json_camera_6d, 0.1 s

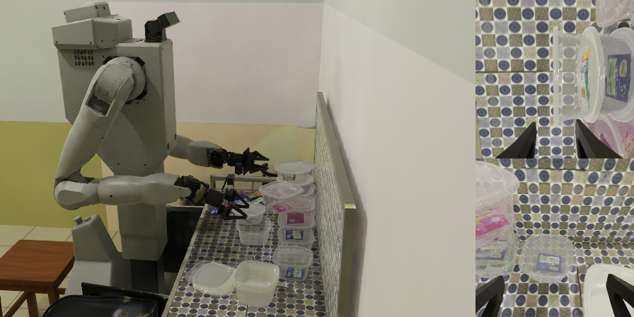R 25 182 1665, 93 38 3, -11 32 -94, 89. L 118 22 1972, 93 12 -33, 0 94 35, 34. Camera 996, 0 -94 -34
{"right": {"position": [0.025, 0.182, 1.665], "rotation": [0.365, -0.867, -0.339, -0.106, 0.324, -0.940], "gripper": 0.089}, "left": {"position": [0.118, 0.022, 1.972], "rotation": [-0.355, 0.326, -0.876, 0.000, 0.937, 0.349], "gripper": 0.034}}

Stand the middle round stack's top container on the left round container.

{"right": {"position": [0.025, 0.181, 1.663], "rotation": [0.365, -0.867, -0.339, -0.106, 0.324, -0.940], "gripper": 0.089}, "left": {"position": [0.118, 0.022, 1.972], "rotation": [-0.355, 0.325, -0.877, -0.001, 0.938, 0.347], "gripper": 0.034}}
